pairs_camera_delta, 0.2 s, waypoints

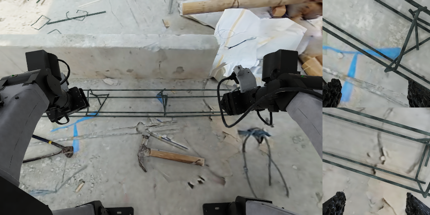R 232 -15 561, -21 7 97, 95 -22 22, 62. L -299 3 564, -20 18 96, 87 -42 26, 69. Camera 641, 2 -46 -89

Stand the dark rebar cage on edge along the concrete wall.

R: position x=+42 y=-2 z=+11 rotation rx=-7.1 ry=+8.5 rz=+6.8 grip=+1 | L: position x=+8 y=-24 z=+0 rotation rx=-1.6 ry=+7.1 rz=+8.1 grip=+1
